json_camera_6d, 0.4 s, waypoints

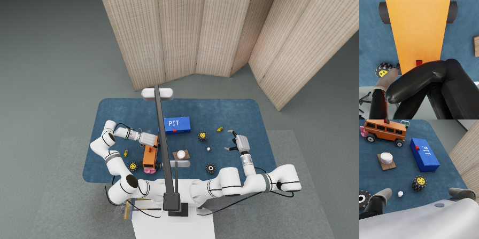R 313 136 1111, -72 -9 69, 25 -96 13, 98, tips -5 66 147, -11 154 152, -14 79 81, -30 80 71, -46 83 61. L -213 198 1210, -1 71 70, 100 6 -5, 76, tips 4 74 139, 17 144 150, 18 80 81, 34 81 71, 54 79 71. Camera 1288, -1 -48 -88
{"right": {"position": [0.313, 0.136, 1.111], "rotation": [-0.650, -0.266, -0.712, 0.248, -0.960, 0.132], "gripper": 0.098, "thumb": [-0.005, 0.066, 0.147], "index": [-0.011, 0.154, 0.152], "middle": [-0.014, 0.079, 0.081], "ring": [-0.030, 0.080, 0.071], "little": [-0.046, 0.083, 0.061]}, "left": {"position": [-0.213, 0.198, 1.210], "rotation": [0.078, -0.698, 0.712, 0.997, 0.059, -0.051], "gripper": 0.076, "thumb": [0.004, 0.074, 0.139], "index": [0.017, 0.144, 0.150], "middle": [0.018, 0.080, 0.081], "ring": [0.034, 0.081, 0.071], "little": [0.054, 0.079, 0.071]}}

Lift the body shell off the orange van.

{"right": {"position": [0.313, 0.136, 1.111], "rotation": [-0.650, -0.266, -0.712, 0.248, -0.960, 0.132], "gripper": 0.098, "thumb": [-0.005, 0.066, 0.147], "index": [-0.011, 0.154, 0.152], "middle": [-0.014, 0.079, 0.081], "ring": [-0.030, 0.080, 0.071], "little": [-0.046, 0.083, 0.061]}, "left": {"position": [-0.212, 0.187, 1.221], "rotation": [0.052, -0.780, 0.623, 0.999, 0.040, -0.034], "gripper": 0.095, "thumb": [0.004, 0.068, 0.142], "index": [0.016, 0.150, 0.150], "middle": [0.018, 0.080, 0.081], "ring": [0.033, 0.081, 0.071], "little": [0.054, 0.079, 0.071]}}
